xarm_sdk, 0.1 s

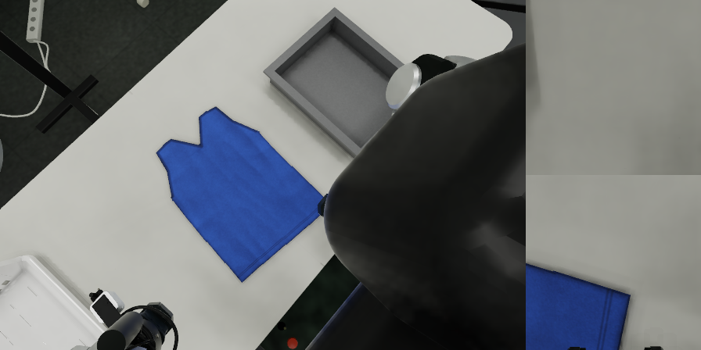R 128 -122 58, 35 -11 -93, -94 -11 -34, 31. L 251 327 186, 14 0 -99, 2 -100 0, 32. Camera 176 81 922, 16 -17 -97, -73 -68 0
right.set_servo_cartesian([128.2, -121.7, 57.5, -160.1, -8.0, -86.3])
right.set_gripper_position(295)
left.set_servo_cartesian([250.5, 326.7, 186.0, 179.9, -8.2, 1.4])
left.set_gripper_position(303)

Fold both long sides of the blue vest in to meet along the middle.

right.set_servo_cartesian([128.1, -121.6, 57.5, -160.1, -7.9, -86.3])
right.set_gripper_position(300)
left.set_servo_cartesian([250.6, 326.9, 186.0, 179.9, -8.3, 1.4])
left.set_gripper_position(294)
